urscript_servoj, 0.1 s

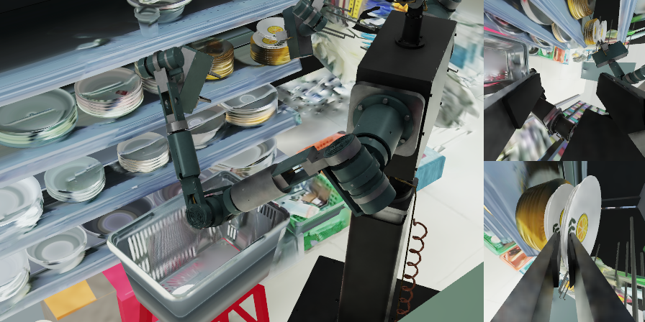R joints 25 70 -27 -114 65 106 45, 446 -405 112, 58 -61 -55, 36 -41 84, 6. L joints -139 -85 117 -101 -79 98 -54, 463 94 199, -13 -80 -58, -17 -56 81, 59. Camera -203 1415 1086, 32 -73 -61, -92 -40 0
servoj([0.4366, 1.2143, -0.4640, -1.9858, 1.1339, 1.8495, 0.7924]) # right
rq_move(235) # right
servoj([-2.4331, -1.4825, 2.0392, -1.7586, -1.3841, 1.7104, -0.9340]) # left
rq_move(67) # left

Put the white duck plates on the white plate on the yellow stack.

servoj([0.4266, 1.2306, -0.5074, -1.9631, 1.1136, 1.8152, 0.8069]) # right
rq_move(255) # right
rq_move(65) # left
